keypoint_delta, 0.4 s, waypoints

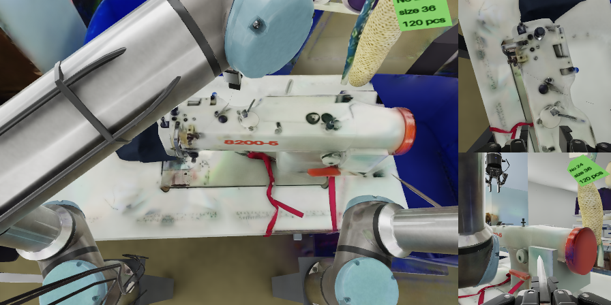R 591 665 123, -73 1 68, 68 0 73, 12. L 24 415 366, 0 100 0, 24 0 97, 36. Camera 851, 2 90 44, 100 -2 0

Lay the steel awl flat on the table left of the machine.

R537372588483498469460498456 L500500500501500504499500496
